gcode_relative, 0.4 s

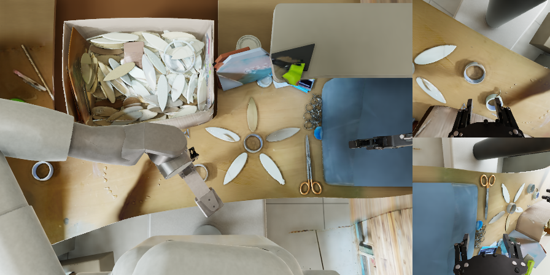R 285 -387 126, 1 58 -81, -4 81 58, 68. L 243 60 77, -1 -2 -100, -59 81 -1, 44. Camera 152 1 988, 17 0 -98, 0 -100 0

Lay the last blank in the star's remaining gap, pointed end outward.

T1 G91 G1 X0.0 Y0.0 Z0.0 A0.0 B0.0 C0.0 S70.0
T2 G91 G1 X0.3 Y11.1 Z-3.4 A0.4 B0.1 C0.0 S44.0
